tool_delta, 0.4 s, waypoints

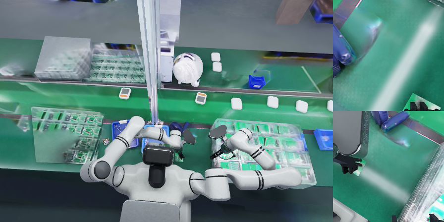R 305 1073 400, -8 99 13, 86 0 50, 60. L 111 1231 456, 16 98 9, 46 1 -89, 10. Camera 1251, 2 84 54, 100 -2 0

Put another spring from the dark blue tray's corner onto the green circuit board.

R500500500 L498501505500500500494
